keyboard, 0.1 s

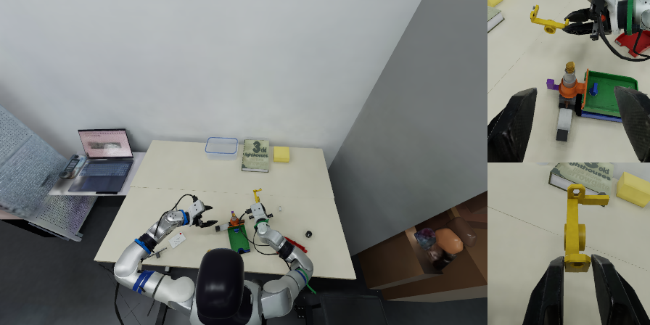R 54 908 442, -8 40 91, 94 -27 20, 18. L -147 803 351, 80 50 34, 39 0 -92, 59. Camera 1021, -2 79 62, 100 2 0

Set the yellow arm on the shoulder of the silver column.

R> a3 r3 s2 i2 q3 l2 x18
